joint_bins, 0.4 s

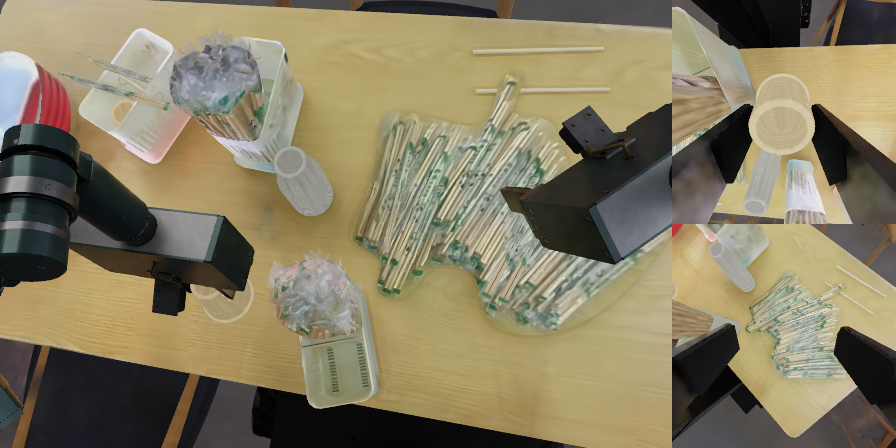R joints -48 70 57 -109 50 100 11, 465 -130 276, 27 39 -88, 67 -74 -12, 80. L joints -115 -82 142 -120 -42 126 107, 331 213 194, -16 -7 -99, 1 100 -7, 42. Camera 277 -33 788, 22 18 -96, 15 -98 -15

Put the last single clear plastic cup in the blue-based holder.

128 128 128 128 128 128 128 255 139 79 167 123 139 161 31 118
